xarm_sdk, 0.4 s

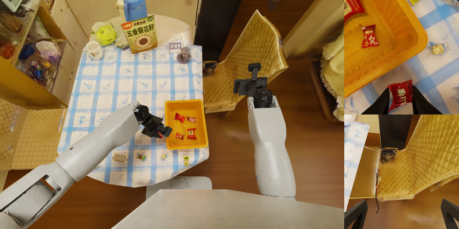R 601 -292 239, 79 -10 -61, -1 -99 15, 89. L 373 118 100, -23 -36 -90, -88 47 3, 26. Base. Head 0 69. Camera 159 58 932, 36 0 -93, 1 -100 0
right.set_servo_cartesian([600.5, -292.5, 239.5, 166.4, -51.3, 10.2])
right.set_gripper_position(843)
left.set_servo_cartesian([373.2, 118.2, 100.2, 178.0, -25.1, -117.5])
left.set_gripper_position(248)
base.move(0.0, 0.0, 0.0)
head.move(0.0, 68.7)

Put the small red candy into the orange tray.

right.set_servo_cartesian([600.4, -292.4, 239.3, 166.4, -51.3, 10.2])
left.set_servo_cartesian([411.6, 35.8, 109.9, 178.9, -25.5, -124.8])
left.set_gripper_position(0)
head.move(0.0, 68.6)
